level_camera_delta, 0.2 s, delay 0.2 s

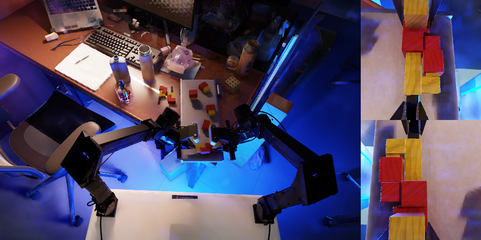R 162 831 373, -57 82 -1, -2 0 100, 28. L 56 828 373, 70 72 -2, 2 -5 -100, 11. Camera 897, 1 86 51, 100 -1 0

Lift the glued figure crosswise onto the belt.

R500503503501500501488 L502503505504499501489
